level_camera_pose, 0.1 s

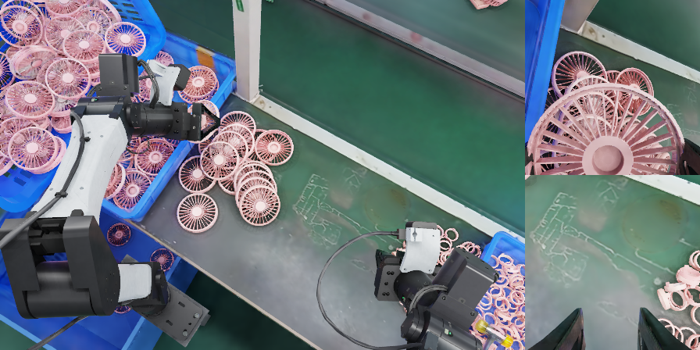R 227 725 140, -9 76 65, 99 12 -1, 35. L -128 699 403, 60 70 39, 80 -49 -36, 88. Camera 868, 0 93 38, 100 0 0
R557681285491576565599512499035 L468675351560570539580451464088

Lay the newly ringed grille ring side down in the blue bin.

R561687282503591541597488520035 L453682362531589534590485458082
